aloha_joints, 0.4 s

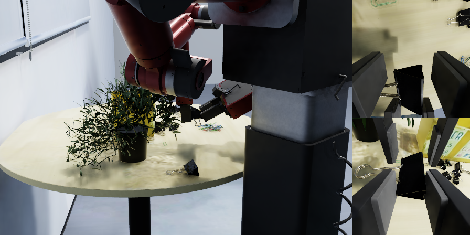R joints 113 -79 10 104 -17 -53 -144, 332 -54 89, 61 60 -52, 77 -59 22, 26. L joints -114 -126 151 -68 -5 98 -118, 368 -12 87, 9 -18 -98, 74 -64 19, 42. Camera -503 771 411, 73 -63 -28, -65 -76 0
[-1.996, -2.195, 2.644, -1.192, -0.092, 1.715, -2.052, 0.54, 1.978, -1.382, 0.169, 1.808, -0.291, -0.923, -2.520, 0.34]

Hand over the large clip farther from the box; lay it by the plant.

[-1.993, -2.194, 2.650, -1.184, -0.087, 1.707, -2.054, 0.18, 1.978, -1.382, 0.169, 1.807, -0.291, -0.924, -2.518, 0.17]
